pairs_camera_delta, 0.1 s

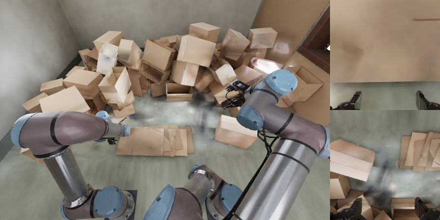R 348 -14 697, 1 22 97, -100 2 1, 87. L -405 239 1114, 2 66 75, -6 75 -66, 88. Camera 1046, -3 -66 -75

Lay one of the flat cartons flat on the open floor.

L: position x=-1 y=+6 z=+3 rotation rx=-0.2 ry=-0.6 rz=-0.8
